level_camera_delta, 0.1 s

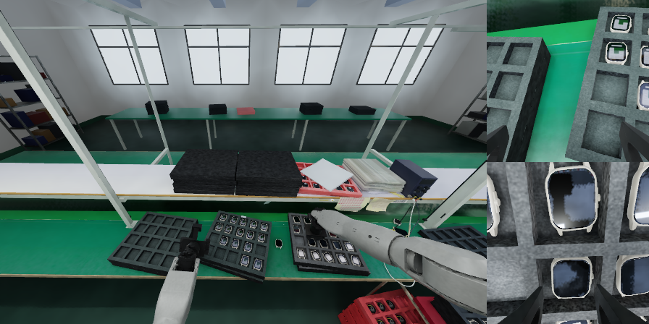R 395 857 501, 7 100 5, 99 -6 -14, 43. L -235 764 437, -10 64 76, 99 16 0, 89. Base. Camera 955, 0 55 84, 100 0 0

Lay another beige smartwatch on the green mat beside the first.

R502505499500500500501 L500500500 B500500500
